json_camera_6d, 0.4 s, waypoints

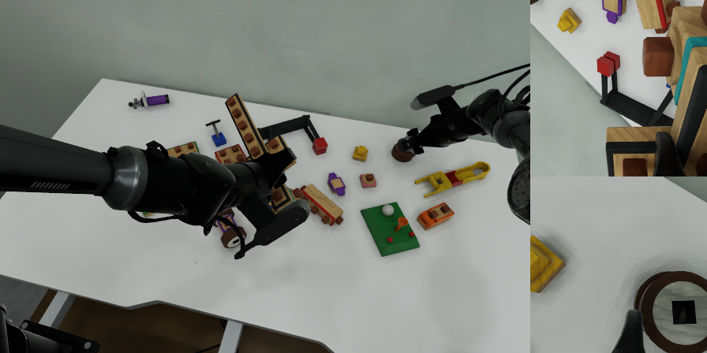R 354 -85 761, -18 9 98, 93 -31 20, 67. L 9 4 557, 36 -5 93, -76 56 32, 31. Camera 643, 0 -57 -82
{"right": {"position": [0.354, -0.085, 0.761], "rotation": [-0.327, -0.945, 0.029, 0.927, -0.315, 0.204], "gripper": 0.067}, "left": {"position": [0.009, 0.004, 0.557], "rotation": [0.537, 0.828, -0.159, -0.764, 0.558, 0.323], "gripper": 0.031}}

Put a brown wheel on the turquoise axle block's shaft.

{"right": {"position": [0.347, -0.075, 0.788], "rotation": [-0.342, -0.938, 0.052, 0.921, -0.323, 0.219], "gripper": 0.067}, "left": {"position": [0.009, 0.004, 0.557], "rotation": [0.537, 0.829, -0.158, -0.765, 0.557, 0.323], "gripper": 0.000}}
